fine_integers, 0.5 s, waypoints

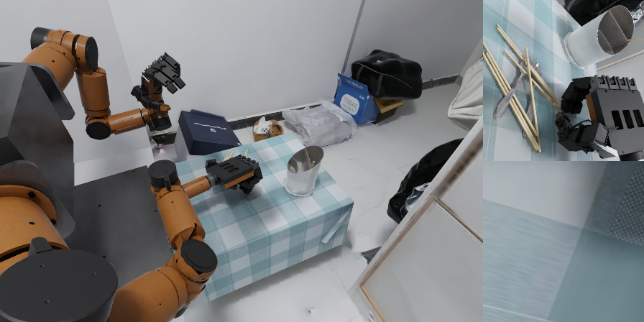R 503 -72 10, 11 -11 -99, -91 40 -14, 18, tips -96 -82 141, -84 -97 142, -59 -112 140, -37 -90 43, -19 -109 35. L 340 167 306, 29 -82 -50, 59 -26 77, 84, tips -95 67 155, -127 154 152, -103 174 151, -37 90 43, -19 109 35. Camera 223 -673 794, 30 65 -70, 91 -42 0
50343,-7193,1011,-16876,26008,-2320,1842,-9591,-8183,14080,-8363,-9726,14230,-5896,-11232,13985,-3686,-9021,4318,-1879,-10897,3518,34031,16731,30551,19201,8411,-892,8440,-9516,6743,15457,-12706,15404,15248,-10310,17443,15069,-3663,9044,4285,-1875,10938,3475

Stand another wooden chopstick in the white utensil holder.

50740,-6355,981,-16897,25999,-2306,1726,-9596,-8257,13992,-8395,-9775,14259,-5898,-11235,13986,-3698,-9037,4319,-1906,-10917,3475,34025,16720,30551,19200,8404,-881,8388,-9465,6782,15421,-12718,15418,15243,-10360,17501,15053,-3657,9043,4303,-1876,10940,3477
